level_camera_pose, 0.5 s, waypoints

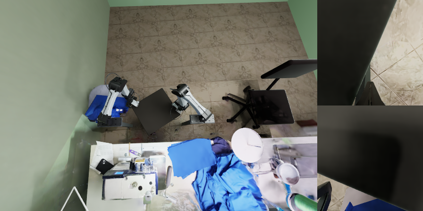R -308 1301 314, 11 98 -17, -45 -11 -89, 98. L 227 1288 244, -9 100 4, 59 2 81, 0. Camera 997, 0 98 22, 100 0 0
R423825329511598483455489411098 L557822311491600504559502581000

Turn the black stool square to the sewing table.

R435821348521597485437501423098 L546820291478598496541513590000
